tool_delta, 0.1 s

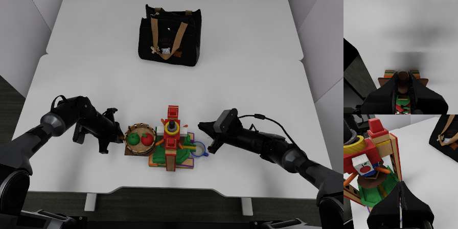R 99 684 298, -76 46 46, 56 9 83, 0. L -174 740 280, 34 94 -2, 6 -1 100, 15. Camera 848, 0 90 45, 100 0 0

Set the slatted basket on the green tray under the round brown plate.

R511493502515503489500 L502497504501500499485
